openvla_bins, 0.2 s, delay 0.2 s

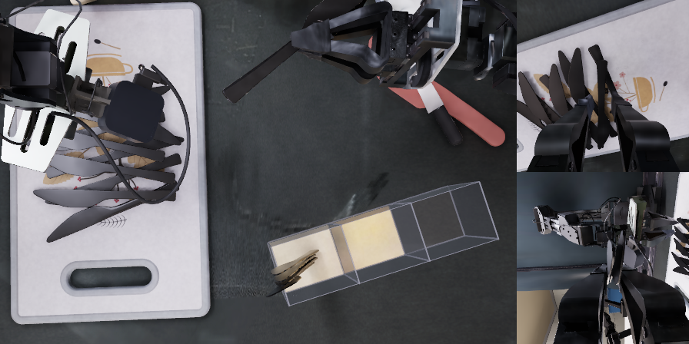R 38 -110 497, -99 -13 -1, -2 8 100, 6. L -209 -72 661, 1 6 100, 25 -97 6, 19. Camera 709, 2 -7 -100

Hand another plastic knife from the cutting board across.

128 128 128 128 128 128 0 128 128 129 129 128 129 74
